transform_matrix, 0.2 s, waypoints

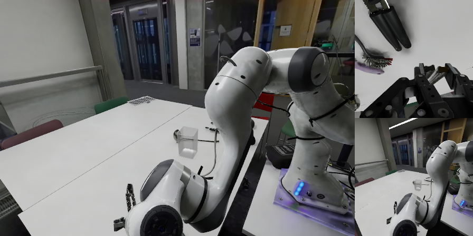R 440 542 136, 64 -26 -73, 54 83 18, 33. Camera 90 750 657, 54 -73 -41, -81 -58 -5
matrix: -0.553 0.535 0.638 0.440 0.501 0.826 -0.259 0.542 -0.666 0.176 -0.725 0.136; gripper: 0.033

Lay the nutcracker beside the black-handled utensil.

matrix: -0.618 0.414 0.668 0.421 0.331 0.908 -0.257 0.572 -0.713 0.063 -0.699 0.100; gripper: 0.000
